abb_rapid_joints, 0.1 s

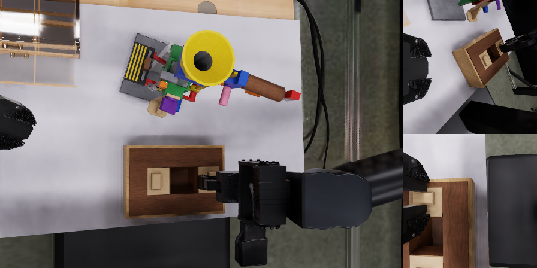R joints 86 -137 -66 -145 17 15 76, 222 -69 112, 0 0 -100, 1 100 0, 20. L joints -85 81 -98 -93 40 -29 -87, 324 295 203, -31 -66 -68, -86 50 -10, 0. Camera 292 202 876, 4 -30 -95, -1 -95 30
T_ROB_R: MoveAbsJ [85.7,-137.4,-66.3,-144.7,17.3,15.2,75.9], vmax, fine, tool0;
T_ROB_R: g_MoveTo 19.9;
T_ROB_L: MoveAbsJ [-84.5,81.0,-97.6,-92.8,40.5,-28.8,-86.9], vmax, fine, tool0;
T_ROB_L: g_MoveTo 0.0;

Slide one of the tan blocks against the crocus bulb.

T_ROB_R: MoveAbsJ [86.3,-139.9,-67.1,-144.0,16.6,16.9,76.2], vmax, fine, tool0;
T_ROB_R: g_MoveTo 12.0;
